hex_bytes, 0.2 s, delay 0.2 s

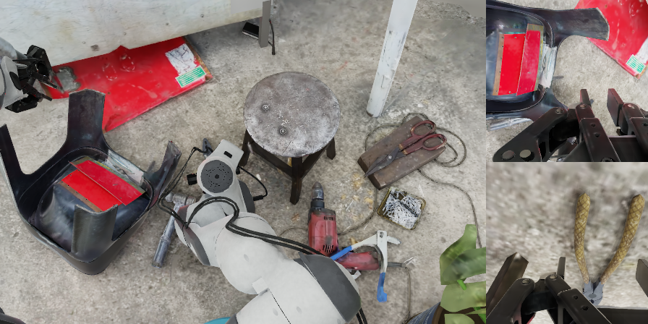R -86 1196 513, -9 91 41, -97 0 -22, 70. L -406 798 530, 12 95 29, 36 -31 88, 24. Camera 1226, 0 91 42, 100 0 0

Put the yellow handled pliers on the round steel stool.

8087FE7FE800800800333800800800800800800B99
